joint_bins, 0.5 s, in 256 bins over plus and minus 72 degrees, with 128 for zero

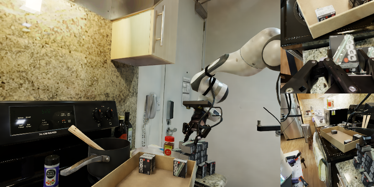R joints -19 20 -31 -101 42 89 51, 479 -285 113, 16 64 -75, 94 -34 -8, 48. Camera 330 532 325, 46 -89 0, -89 -46 5

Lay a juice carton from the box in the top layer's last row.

128 128 128 128 128 128 128 105
